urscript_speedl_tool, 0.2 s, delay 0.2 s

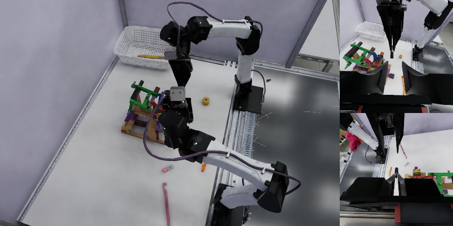R 39 732 625, -10 35 -93, -96 21 19, 6. L 39 713 543, 14 6 99, 98 -17 -13, 38. Camera 1074, -1 82 57, 100 1 0

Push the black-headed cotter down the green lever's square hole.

speedl(in_tool([0.006, -0.003, 0.010, 0.04, 0.00, -0.03]), a=5) # right
rq_move(255) # right
speedl(in_tool([0.001, -0.002, 0.000, 0.01, 0.00, -0.01]), a=5) # left
rq_move(144) # left
